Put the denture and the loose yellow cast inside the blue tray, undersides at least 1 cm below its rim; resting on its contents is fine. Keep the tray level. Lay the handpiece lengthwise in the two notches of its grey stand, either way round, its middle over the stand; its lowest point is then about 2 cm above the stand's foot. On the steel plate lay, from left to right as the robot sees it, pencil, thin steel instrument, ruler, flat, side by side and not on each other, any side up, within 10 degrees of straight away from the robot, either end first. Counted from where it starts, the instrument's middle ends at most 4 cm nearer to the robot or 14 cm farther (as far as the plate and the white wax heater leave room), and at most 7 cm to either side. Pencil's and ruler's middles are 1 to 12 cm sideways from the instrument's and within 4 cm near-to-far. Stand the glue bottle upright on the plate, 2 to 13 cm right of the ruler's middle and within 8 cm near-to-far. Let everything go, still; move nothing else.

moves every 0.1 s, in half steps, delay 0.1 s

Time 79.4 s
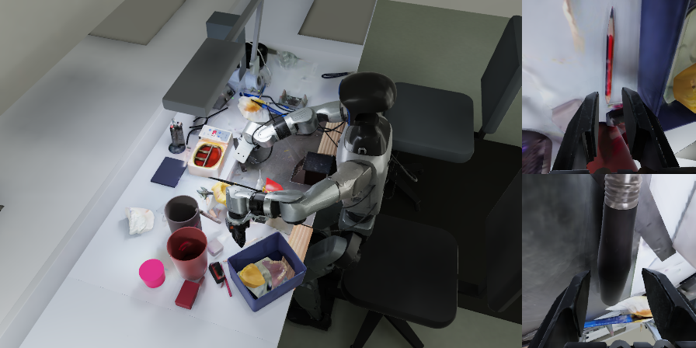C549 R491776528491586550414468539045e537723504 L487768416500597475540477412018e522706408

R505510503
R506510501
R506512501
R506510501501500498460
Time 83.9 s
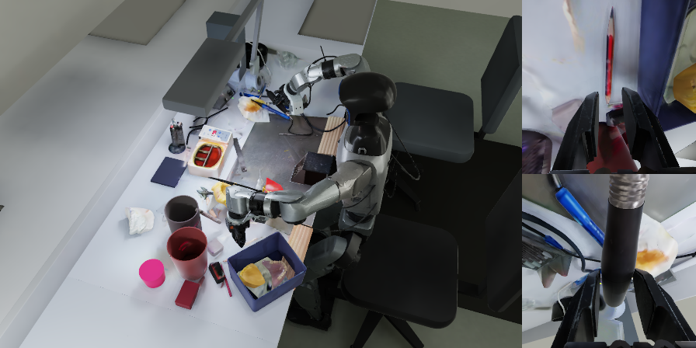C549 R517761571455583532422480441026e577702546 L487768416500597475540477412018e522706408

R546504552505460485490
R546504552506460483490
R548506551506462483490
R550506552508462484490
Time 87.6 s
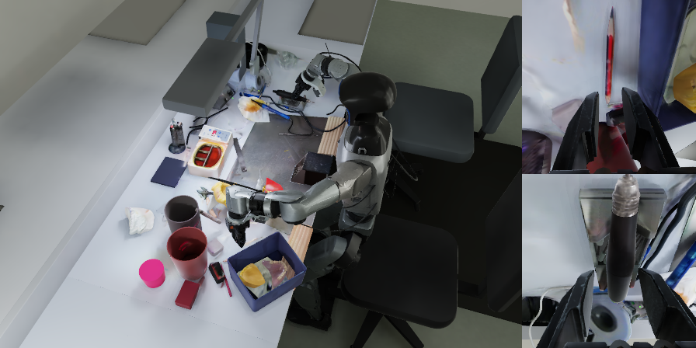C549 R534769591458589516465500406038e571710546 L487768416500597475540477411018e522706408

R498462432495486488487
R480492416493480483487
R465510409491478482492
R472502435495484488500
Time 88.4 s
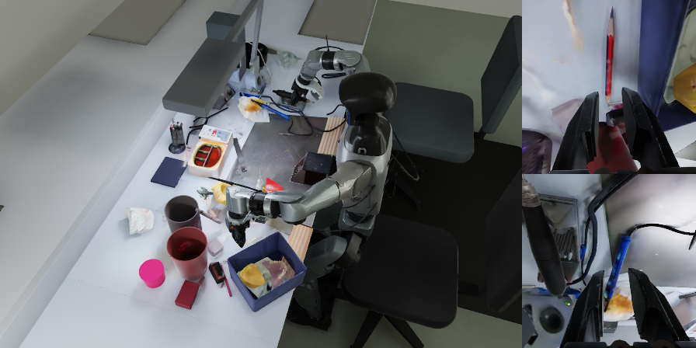C549 R531763570471596506480500402019e576699546 L487768416500597475540477411018e522706408

R471506429497486492500
R469506428497486492500
R466508420496484491500
R471504434496486494500
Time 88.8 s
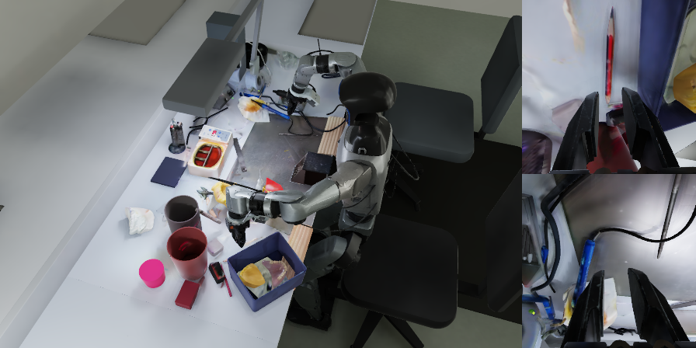C549 R528765559479598503487500401019e572700545 L487768416500597475540477411018e522706408

R477500453496490498500
R480498459497490501500
R480498461499490502500
R480498461498490499500
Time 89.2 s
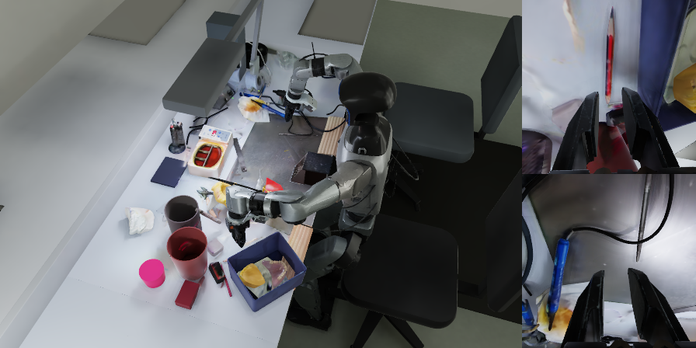C549 R526767552483599501491500400019e569701544 L487768416500597475540477411018e522706408

R479498465498492499500
R483496471497494501500
R483494476498496504500
R483494476498494504500
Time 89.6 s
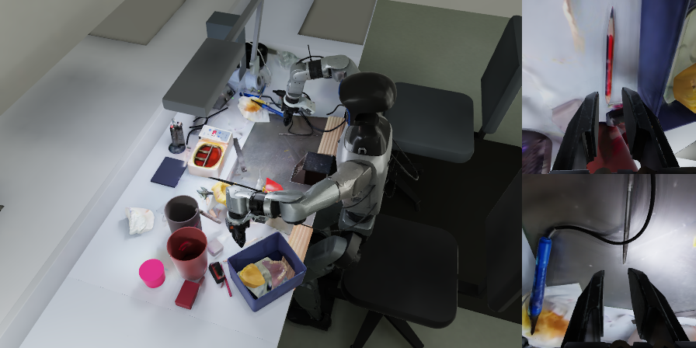C549 R525768548486599501494500400019e566702544 L487768416500597475540477411018e522706408

R484496474496494503500
R484496474497492501500
R485494477496494503500
R487492482498496504500
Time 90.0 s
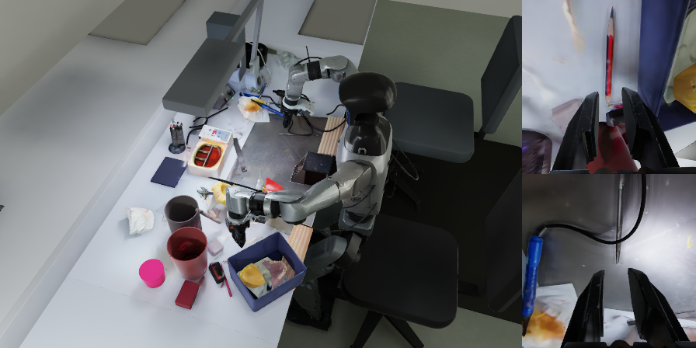C549 R524769546487599501495500400019e565702543 L487768416500597475540477411018e522706408

R486490488497498505500
R486492488497496505500
R487492489498496504500
R487492489500496504500
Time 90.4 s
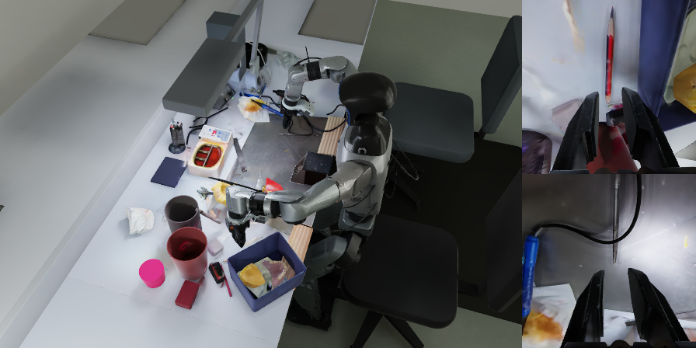C549 R524769545487599500495499400019e565702543 L487768416500597475540477411018e522706408

R490494493
R492496494
R496496496
R497498496
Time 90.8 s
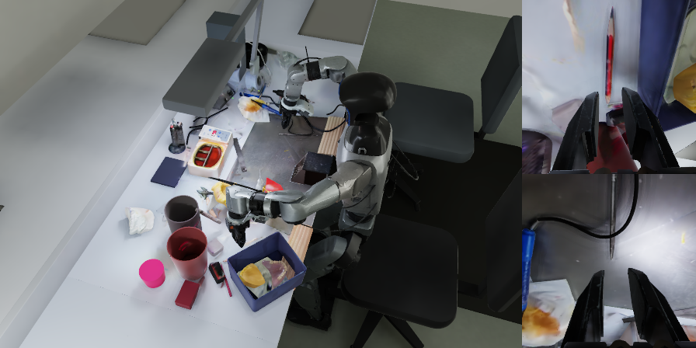C549 R523768544486599500497500400019e565702543 L487768416500597475540477411018e522706408

hold
hold
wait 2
R502526505
R504550509501504498500
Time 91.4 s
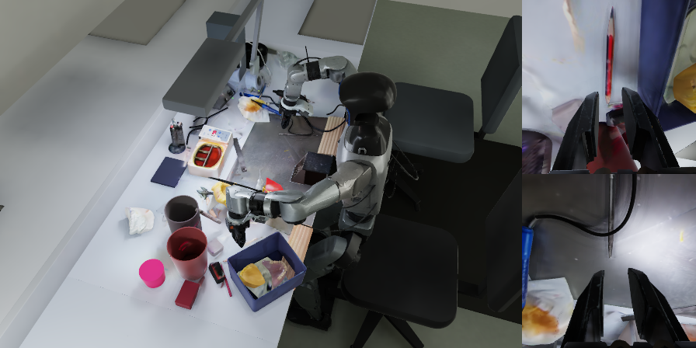C549 R522768544486599500497499400019e565703543 L487768416500597475540477411018e522706408

R501558512
R498550513
R498534513
R500522509
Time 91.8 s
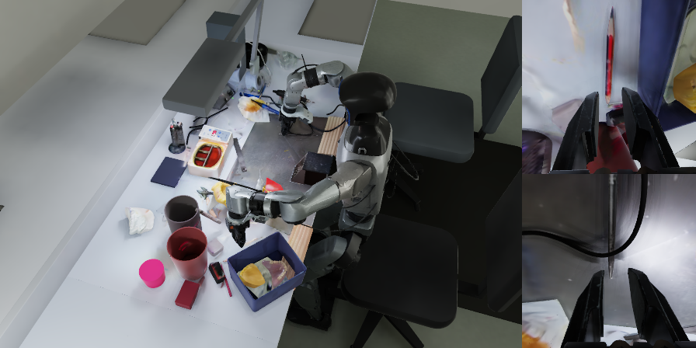C549 R523777544486599499496499400019e563707543 L487768416500597475540477411018e522706408

R500510509
R503506508
R504504506
R504504506
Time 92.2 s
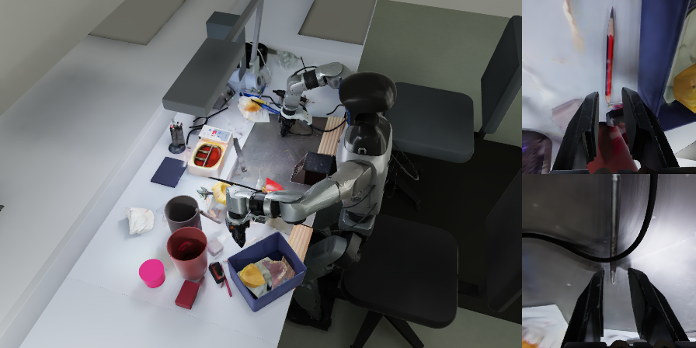C549 R522778544486599500496499400019e563708543 L487768416500597475540477411018e522706408

R504504506
R504504504501500498481
R504504504503500499481
R504504502501500498493
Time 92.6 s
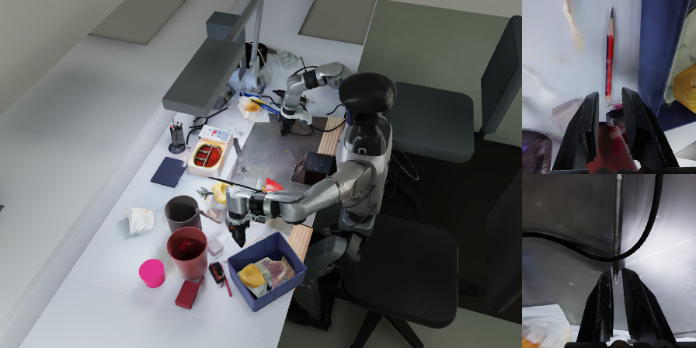C549 R522778545485599500495499400006e563708543 L487768416500597475540477411018e522706408

R504504502
R504504502
R504504502
R493502496501504498497
R484500492501508498497
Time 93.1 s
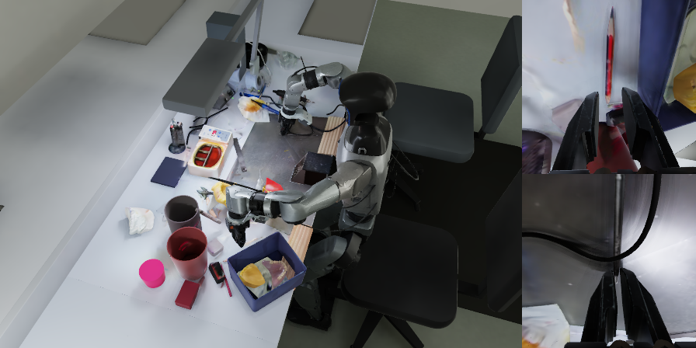C549 R522778545486599500495499400004e563708543 L487768416500597475540477411018e522706408

R482500491501508498497
R479500487497508501497
R480500486497506501497
R480500486496506503497
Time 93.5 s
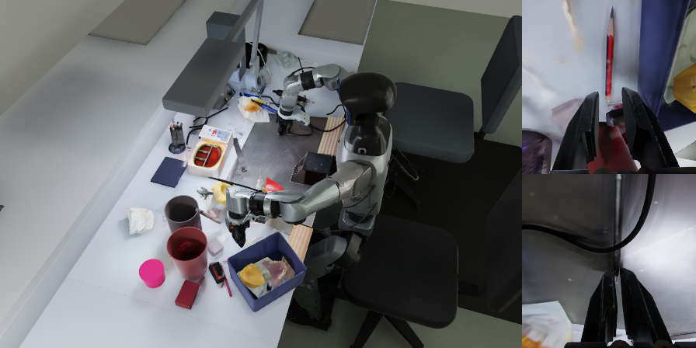C549 R520778545487599503491502400004e560709542 L487768416500597475540477411018e522706408

R483500485
R483500485496504503497
R482500487497504501497
R480498486
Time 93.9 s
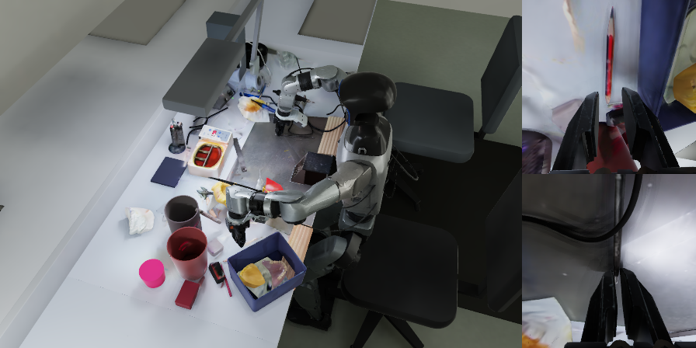C549 R518778544487599504488502401004e558709541 L487768416500597475540477411018e522706408

R487498487496504500497
R492500489
R496500491
R496498491
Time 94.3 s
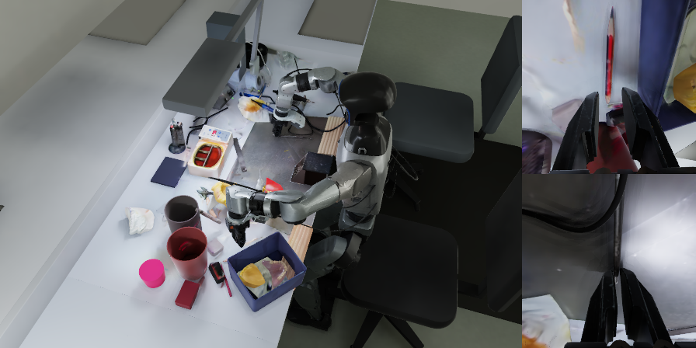C549 R516778543487599504485502401004e557710540 L487768416500597475540477411018e522706408

R496498491
R496500491
R496500491
R496498494
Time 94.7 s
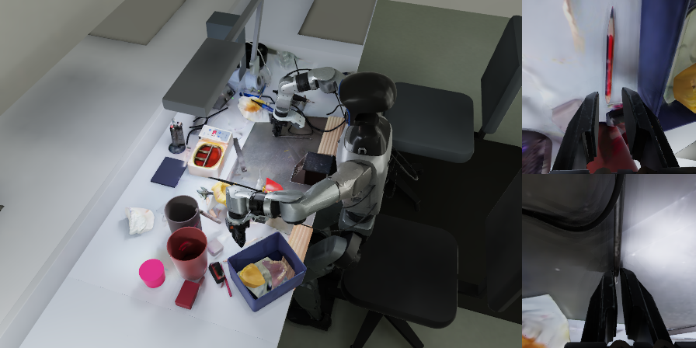C549 R516778543487599503485501401004e557710540 L487768416500597475540477411018e522706408

hold
hold
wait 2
R479498498502508501497
R462498495502516501497
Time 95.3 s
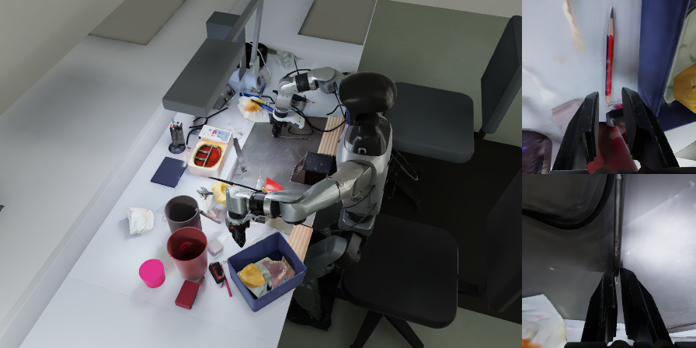C549 R515778542487599502485500401004e556710539 L487768416500597475540477411018e522706408

R463498497501518503497
R470500501500518500497
R474498503500516500497
R474498503502514501497
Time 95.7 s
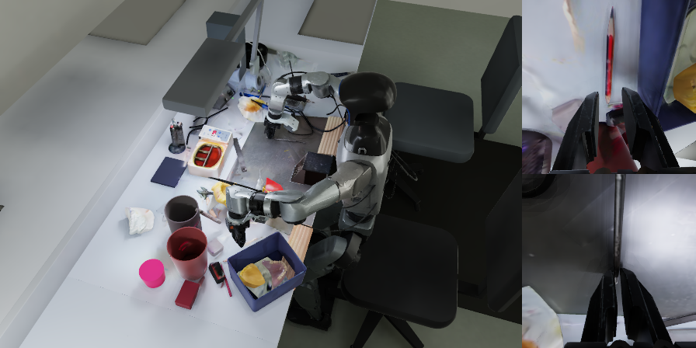C549 R509778540487599502477499403004e551712535 L487768416500597475540477411018e522706408

R483498507503512499497
R486498506503510499497
R487500507503508499497
R495498511504506500497
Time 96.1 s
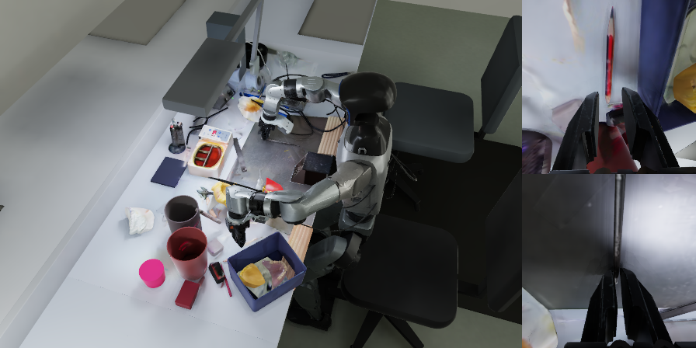C549 R505778538487599502471498404004e546713530 L487768416500597475540477411018e522706408

R493500510504506500497
R492500507503506499497
R489502508503508499497
R496502512505506498497
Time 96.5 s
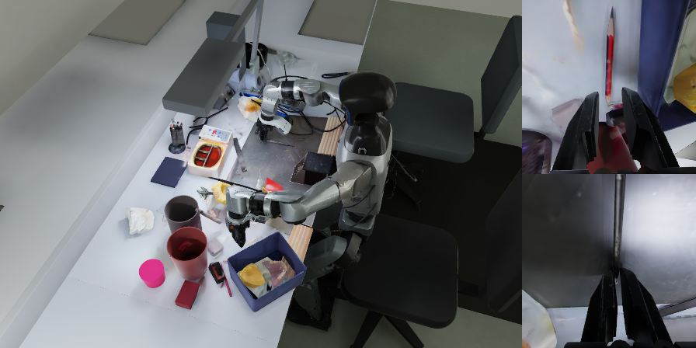C549 R503778538486599502468497405004e544714527 L487768416500597475540477411018e522706408

R502502514505504498497
R504502513505500498497
R504502513506500496517
R504502513506500496517
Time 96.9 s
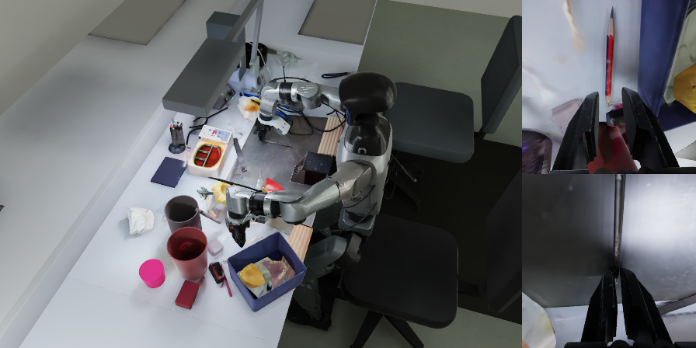C549 R502778537486599501466496406006e542714524 L487768416500597475540477411018e522706408

R506502514508500497513e501500503
R508502520508500497500e506498510
R508502511
hold
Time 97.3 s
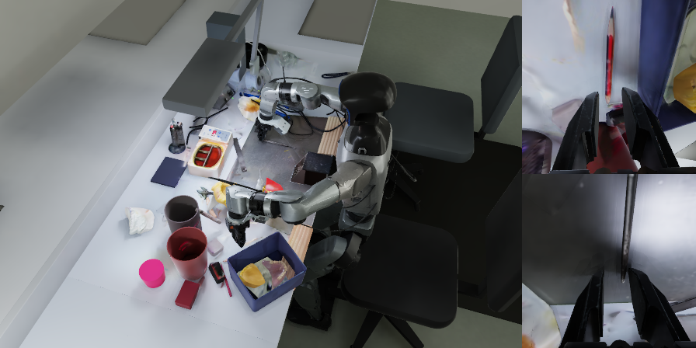C549 R502778539487599505466500406020e542714524 L487768416500597475540477411018e522706408

hold
hold
hold
hold
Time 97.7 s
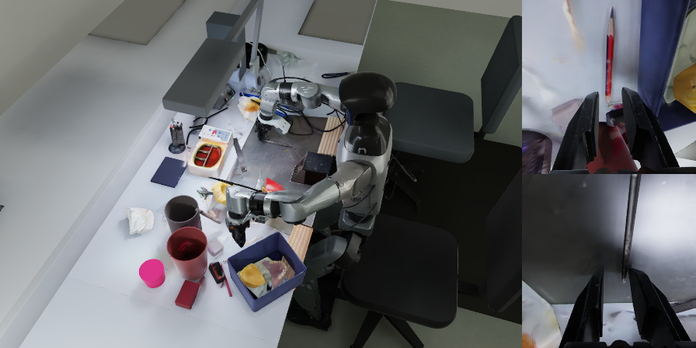C549 R502778539487599505466500406020e542714524 L487768416500597475540477411018e522706408

hold
R501500498498500499485
R501500498498500499485
R502500501500500500493
hold
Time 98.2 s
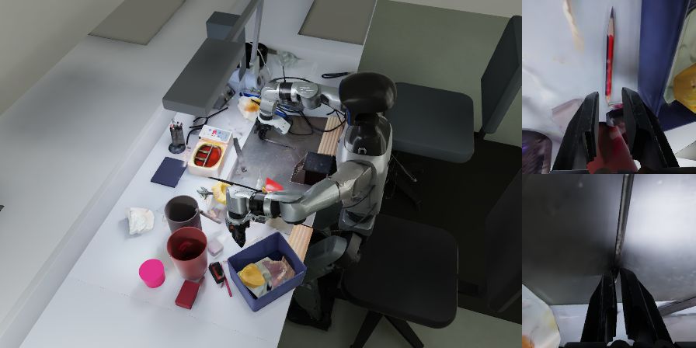C549 R502778539486599504466499406005e542714524 L487768416500597475540477411018e522706408

hold
hold
R501500503
R503500508
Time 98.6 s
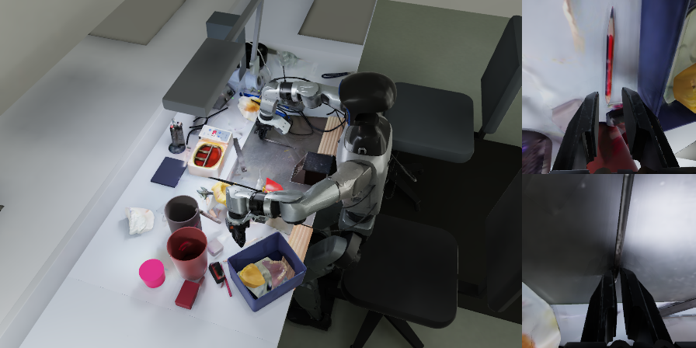C549 R502778539486599505466500406004e542714525 L487768416500597475540477411018e522706408

R503500508
R503500508
R502500505503500499511
R502500505503500499511
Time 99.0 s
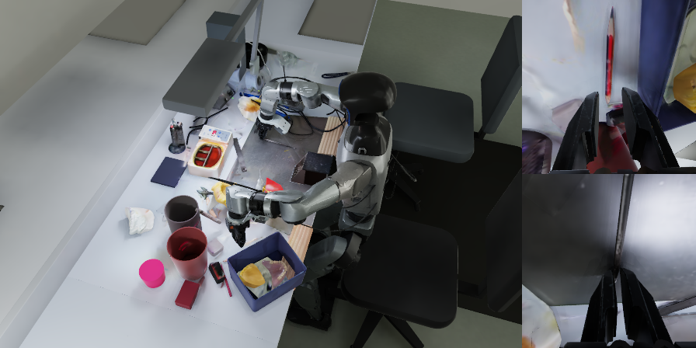C549 R502778539486599502466497406006e542714525 L487768416500597475540477411018e522706408

R503500508504500497508
R502500510
R503500508
R502500510
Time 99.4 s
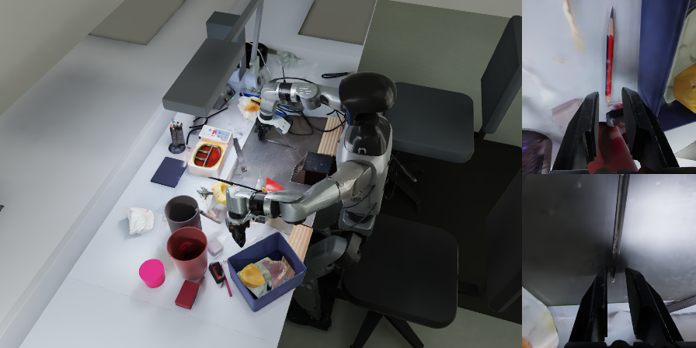C549 R502778539486599502466497406014e541714523 L487768416500597475540477411018e522706408

R503500508e504498509
R503500508e506498510
R503500508e505498512
R503500508e505498512
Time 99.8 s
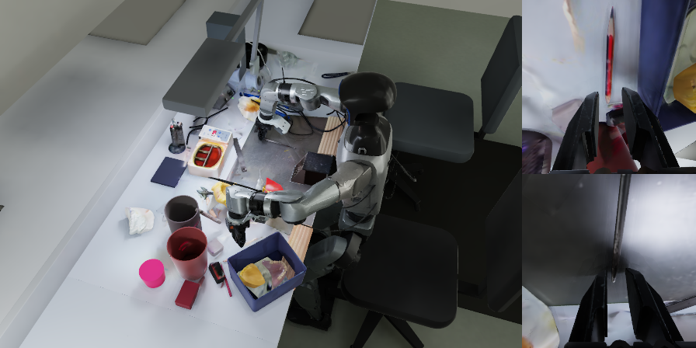C549 R502778539486599503466498406014e541714522 L487768416500597475540477411018e522706408

R503500508e505498512
R502500505e505498512
R501500503e506498510
Re506498510
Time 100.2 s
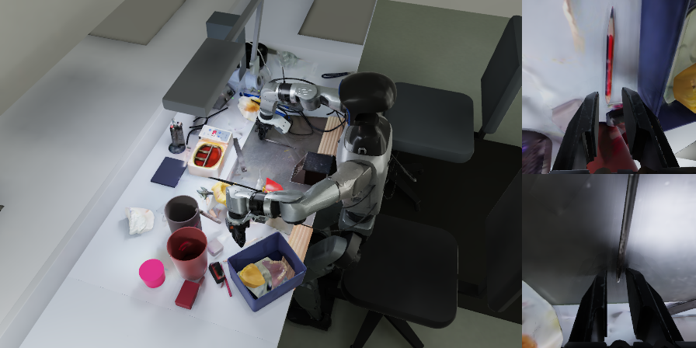C549 R503778540487599504466499406014e541714522 L487768416500597475540477411018e522706408

Re506498510
Re506498510
Re506498510
Re506498510
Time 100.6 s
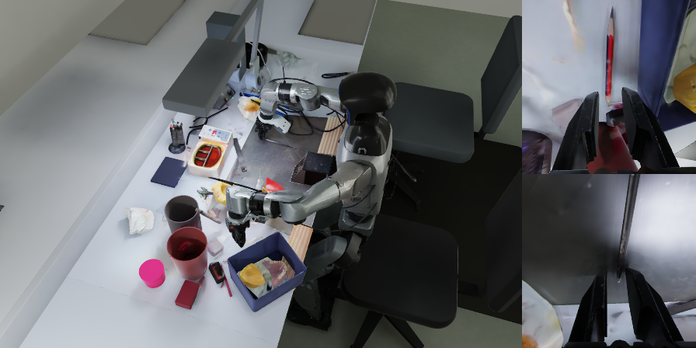C549 R503778540487599504466499406014e541714523 L487768416500597475540477411018e522706408

Re504498509
Re504498509
Re504498509
Re504498509
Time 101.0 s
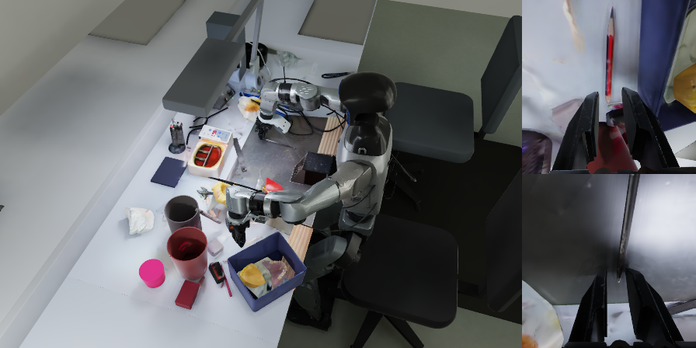C549 R503778540487599504466499406014e541715523 L487768416500597475540477411018e522706408

Re504498509
Re504498509
Re504498509
Re504496509
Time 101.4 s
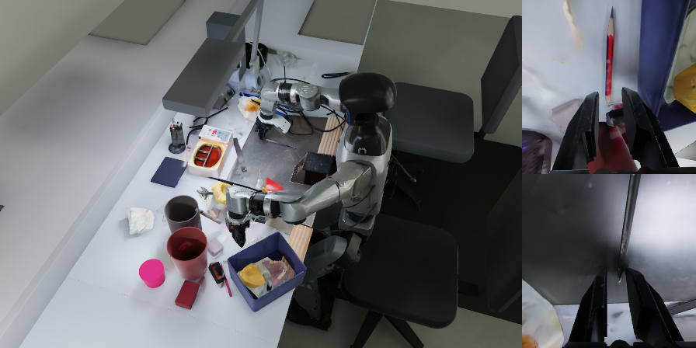C549 R503778540487599504466499406014e541715523 L487768416500597475540477411018e522706408

Re504496509
hold
hold
hold
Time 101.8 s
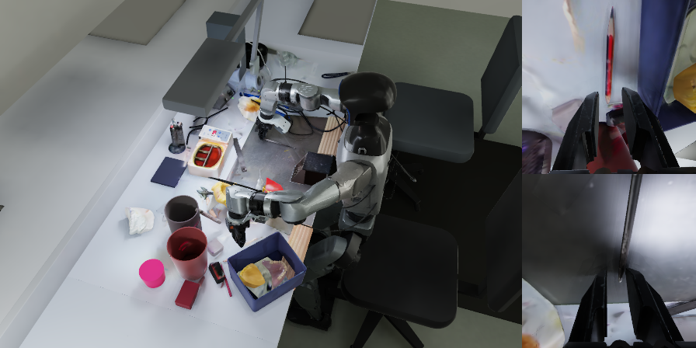C549 R503778540487599504466500406014e541715523 L487768416500597475540477411018e522706408

hold
R499500497500500500486
R499500497500500500486
R499500497500500500495
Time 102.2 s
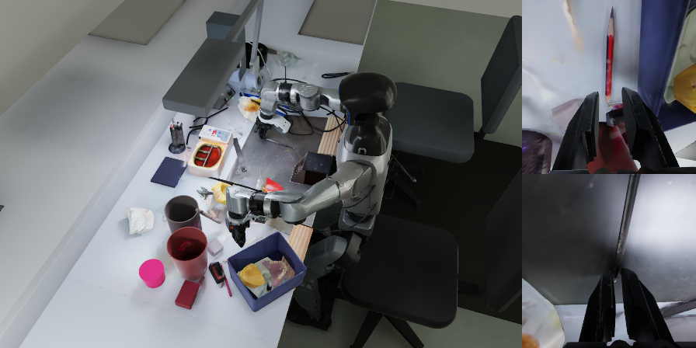C549 R503778540487599504466500406005e541715523 L487768416500597475540477411018e522706408

hold
hold
hold
R501500503499498502497
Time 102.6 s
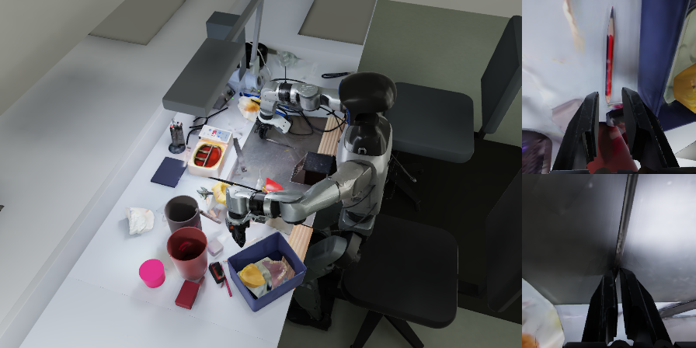C549 R503778540487599505466500406004e541715523 L487768416500597475540477411018e522706408

R501500503499494502497
hold
hold
hold
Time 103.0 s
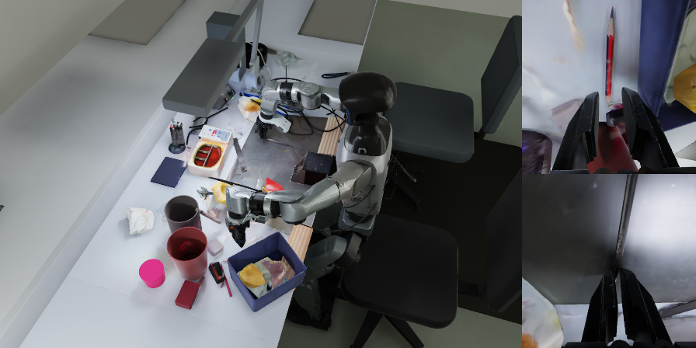C549 R503778541487599504468499405004e542715524 L487768416500597475540477411018e522706408

hold
R499500502500496500497
R499500502500494500497
R499500502500490500497
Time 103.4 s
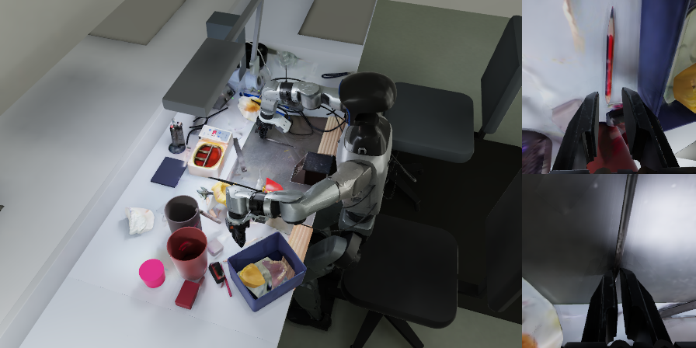C549 R503778541486599503469499405004e542714525 L487768416500597475540477411018e522706408

R498500499500490500497
R498500499502492501497
hold
hold
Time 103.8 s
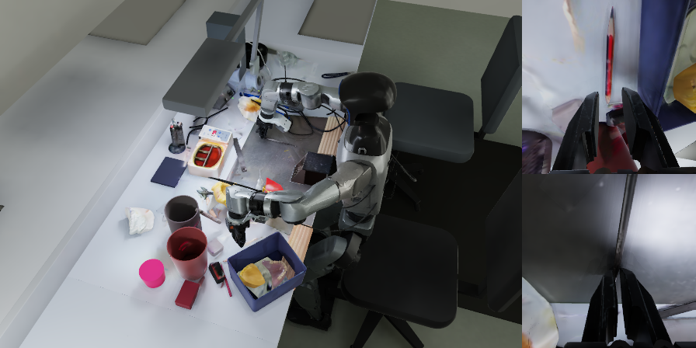C549 R503778541486599503474499403004e542714525 L487768416500597475540477411018e522706408

hold
R500500500500500500514
R500500500500500500512
R500500500498500499509
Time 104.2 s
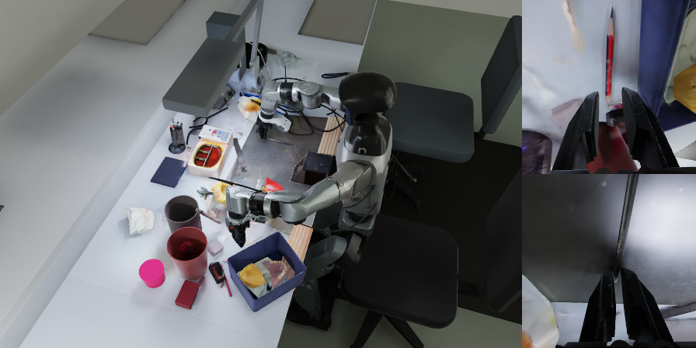C549 R503778541486599504474501403010e542714525 L487768416500597475540477411018e522706408

R497500492
R498500495
R498500495
R497500492
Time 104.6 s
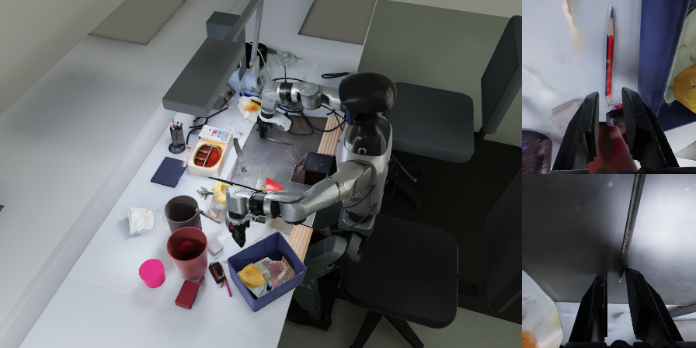C549 R503778542487599504474500404014e542714524 L487768416500597475540477411018e522706408

R497500492
R497500492
R498500495
R498500495
R496500494
R497500492
R497500492e503500504
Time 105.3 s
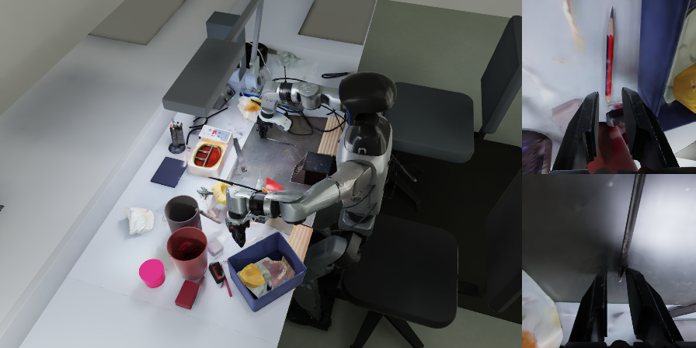C549 R503778542487599504474501404014e542714524 L487768416500597475540477411018e522706408

R497500492
R498500495
R498500495
R498500495
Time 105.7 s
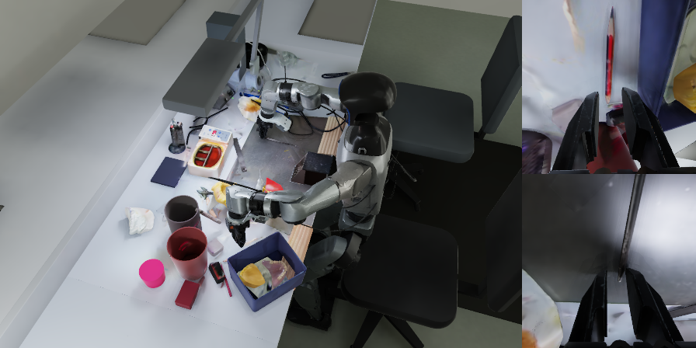C549 R503778542487599505474501404014e542715524 L487768416500597475540477411018e522706408

R498500495
R498488495
R499476497
R487462494502510505500
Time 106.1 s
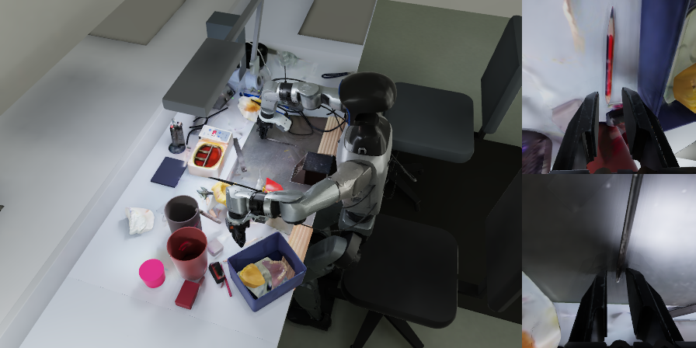C549 R504778541488599503475500403015e542714524 L487768416500597475540477411018e522706408

R474452498505520512500
R451462482503530521510
R436478477503536526510
R428488473504542529511
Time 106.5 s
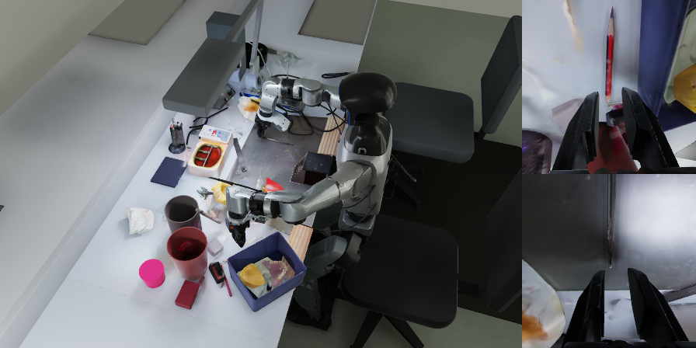C549 R500774539484598508464501407021e543713526 L487768416500597475540477411018e522706408

R427488472504544527506
R433482469507546526507
R440478463510546525500
R454472454512546524500
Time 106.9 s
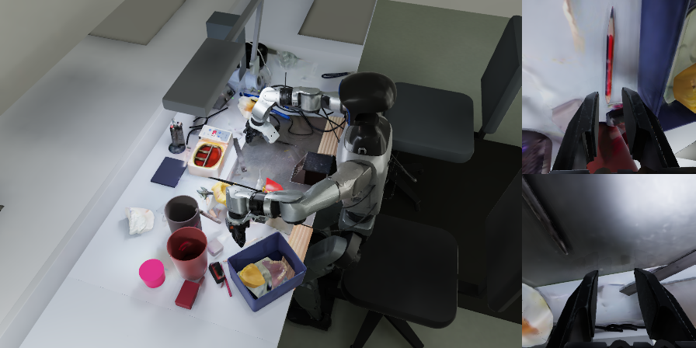C549 R491776534476595517442500418031e542719524 L487768416500597475540477411018e522706408

R457464438513544522500
R467460436512542520500
R475462447511536514500
R485468463510530512500
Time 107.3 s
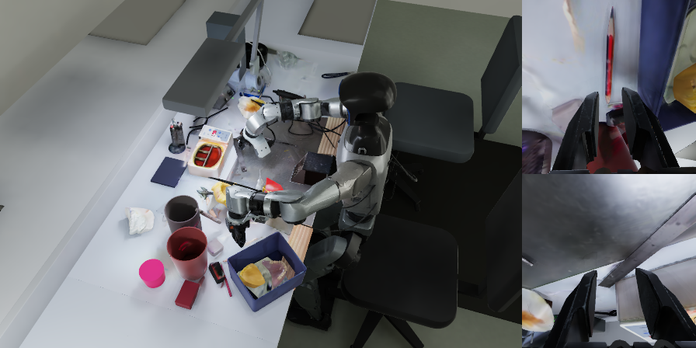C549 R486774523473591531425501434033e542725520 L487768416500597475540477411018e522706408

R488472476509522509500
R487472482508518511500
R486474484507516508500
R487476487507514508500
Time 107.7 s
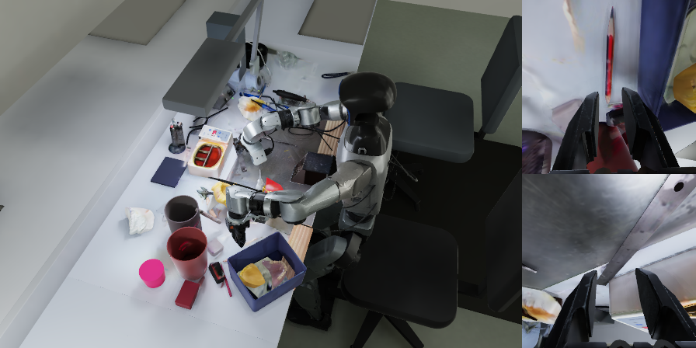C549 R485772518475589538417501444033e541726515 L487768416500597475540477411018e522706408

R489476490505512507500
R492478494505510507500
R490478493505508507500
R489478490505508507500
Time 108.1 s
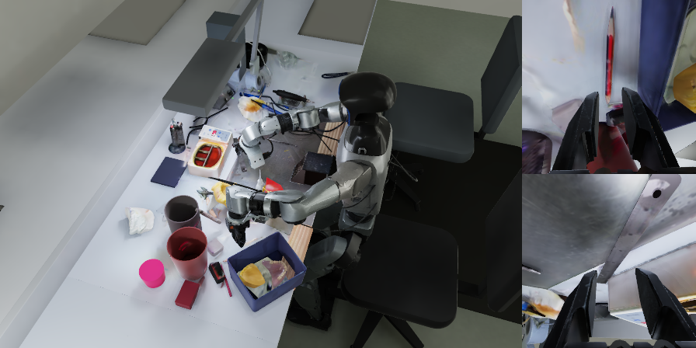C549 R485771516476588542414501449033e540726511 L487768416500597475540477411018e522706408

R488478492505510507500
R491480496504508504500e491480491
R491482500503504504500e494482499
R495486502
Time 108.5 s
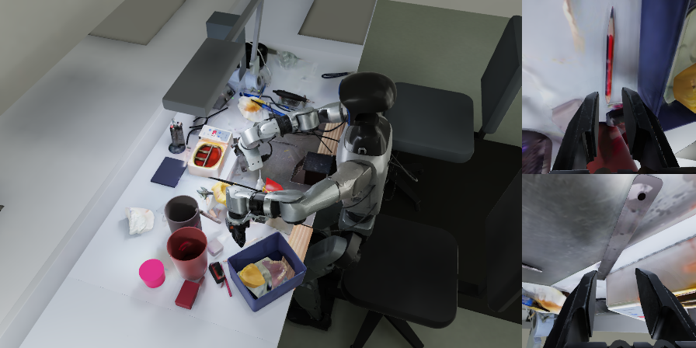C549 R484770514477586545412502452033e539725509 L487768416500597475540477411018e522706408

R495488502
R494486504
R492484503
R493486501
